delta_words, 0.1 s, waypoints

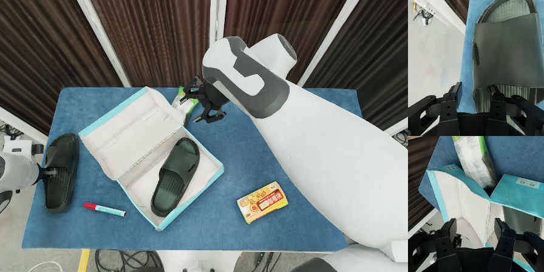R -46 674 348, -66 75 -6, 59 47 -66, 55. L -541 816 186, -26 95 19, 96 24 12, 36. Camera 868, -1 93 36, 100 1 0

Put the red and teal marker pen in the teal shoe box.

R down 1 near 1 tipaway 0 open 1 L right 9 up 24 near 12 tipnear 1 close 1
